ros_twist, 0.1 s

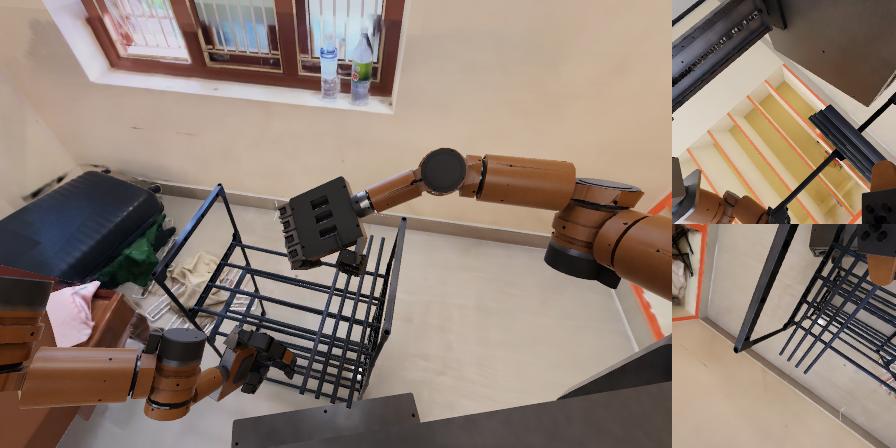R 490 -42 355, 16 -31 -94, -56 -81 17, 45, tips -95 -76 147, -100 -120 151, -76 -139 151, -37 -90 43, -19 -109 35. L 372 75 83, -33 -94 1, 0 -1 -100, 41, tips -95 77 147, -96 116 149, -74 136 149, -37 90 43, -18 109 36. Base. Head -8 50. Camera 97 -6 947, 64 -9 -76, -14 -99 0

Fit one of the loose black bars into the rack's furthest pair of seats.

right_twist: {linear: {x: 0.000, y: 0.000, z: 0.000}, angular: {x: 0.00, y: 0.00, z: 0.00}}
right_gripper: {position: 0.044}
right_thumb: {thumb_x: 0.000, thumb_y: 0.000, thumb_z: 0.000}
right_index: {index_x: 0.000, index_y: 0.000, index_z: 0.000}
right_middle: {middle_x: 0.000, middle_y: 0.000, middle_z: 0.000}
right_ring: {ring_x: 0.000, ring_y: 0.000, ring_z: 0.000}
right_little: {little_x: 0.000, little_y: 0.000, little_z: 0.000}
left_twist: {linear: {x: -0.003, y: -0.018, z: -0.005}, angular: {x: 0.00, y: 0.00, z: 0.00}}
left_gripper: {position: 0.040}
left_thumb: {thumb_x: 0.000, thumb_y: 0.000, thumb_z: 0.000}
left_index: {index_x: 0.000, index_y: 0.000, index_z: 0.000}
left_middle: {middle_x: 0.000, middle_y: 0.000, middle_z: 0.000}
left_ring: {ring_x: 0.000, ring_y: 0.000, ring_z: 0.000}
left_little: {little_x: 0.000, little_y: 0.000, little_z: 0.000}
cmd_vel: {linear: {x: 0.000, y: 0.000}, angular: {z: 0.00}}
head: {pan: 0.00, tilt: 0.00}
